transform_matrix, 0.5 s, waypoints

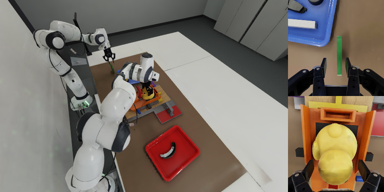R 528 29 196, 0 0 -100, 10 -100 0, 88. L 386 624 131, 3 -26 -96, -100 -2 -3, 42. Camera 245 -528 951, 26 55 -79, 90 -43 0
right matrix: 0.995 0.096 -0.002 0.528 0.096 -0.995 0.000 0.029 -0.002 0.000 -1.000 0.196; gripper: 0.088
left matrix: 0.012 -0.999 0.030 0.386 -0.965 -0.020 -0.262 0.624 0.262 -0.026 -0.965 0.131; gripper: 0.042

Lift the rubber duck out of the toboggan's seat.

right matrix: 0.995 0.096 -0.003 0.529 0.096 -0.995 0.000 0.029 -0.003 -0.001 -1.000 0.196
left matrix: 0.018 -1.000 0.002 0.377 -0.971 -0.018 -0.239 0.630 0.239 0.003 -0.971 0.142
